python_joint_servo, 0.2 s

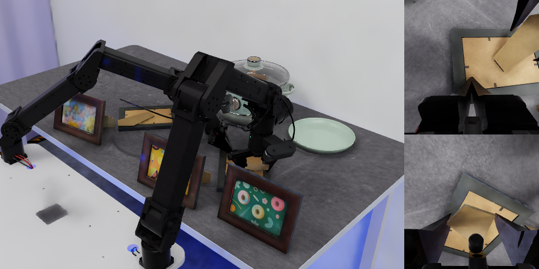R joints 2 115 83 -55 -7 115, 382 -272 34, 5 12 -99, -92 40 0, 70. L joints -43 144 122 -31 16 6, 427 -148 26, 24 -58 -78, -83 -54 15, 0. Camera -496 -897 772, 63 59 -50, 68 -73 1
right.servo_j([0.036, 2.000, 1.442, -0.961, -0.119, 2.013])
right.gripper.move(0.070)
left.servo_j([-0.745, 2.522, 2.127, -0.542, 0.272, 0.106])
left.gripper.move(0.000)

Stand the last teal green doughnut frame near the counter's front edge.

right.servo_j([0.017, 1.992, 1.419, -0.922, -0.170, 1.988])
right.gripper.move(0.071)
left.servo_j([-0.746, 2.526, 2.122, -0.557, 0.253, 0.099])
